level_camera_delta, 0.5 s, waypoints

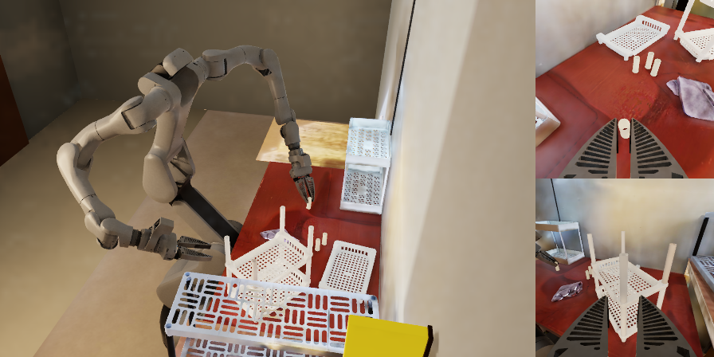R -212 1149 1225, 91 39 15, 16 0 -99, 50. L 193 1311 1746, 27 77 -58, -91 0 -42, 20. Camera 1398, 0 56 83, 100 0 0

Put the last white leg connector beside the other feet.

R500500500500500500501 L513499356500489500488
